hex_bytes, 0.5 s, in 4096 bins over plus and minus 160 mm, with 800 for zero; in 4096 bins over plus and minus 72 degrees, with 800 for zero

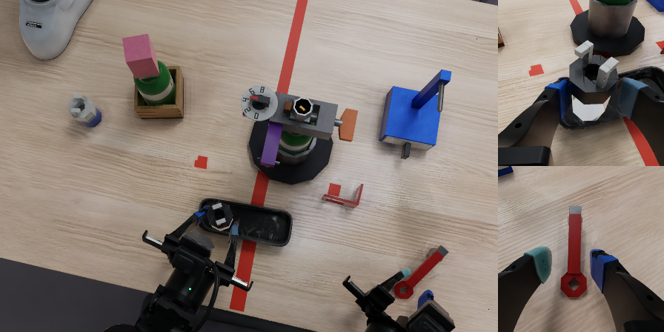R 243 772 -25, 59 51 63, 73 0 -68, 35. L -44 761 72, 39 37 84, 90 1 -43, 36. Camera 821, 0 98 19, 100 0 0

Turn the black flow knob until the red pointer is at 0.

8008008008008008009BE7CA80681C8048048075FB
